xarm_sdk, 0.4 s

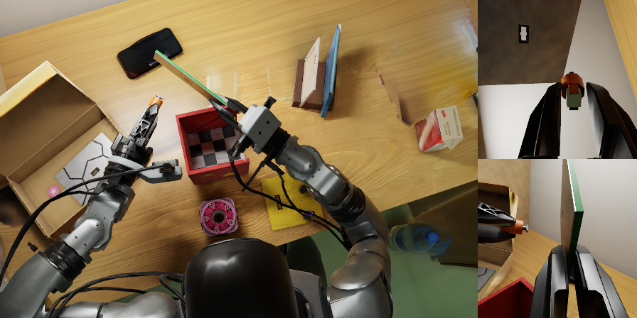R 335 9 223, 70 71 5, 70 -70 13, 4. L 341 116 202, 85 -52 -10, 0 19 -98, 17. Camera 97 10 942, 19 -3 -98, -15 -99 0
right.set_servo_cartesian([335.0, 8.8, 223.1, 70.1, -81.8, 155.0])
right.set_gripper_position(41)
left.set_servo_cartesian([341.2, 116.3, 201.7, -96.0, 9.2, -122.6])
left.set_gripper_position(180)

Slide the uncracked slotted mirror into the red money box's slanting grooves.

right.set_servo_cartesian([334.8, 8.9, 222.8, 70.2, -81.9, 155.0])
right.set_gripper_position(0)
left.set_servo_cartesian([332.8, 91.1, 226.9, -83.8, 19.0, -130.2])
left.set_gripper_position(0)
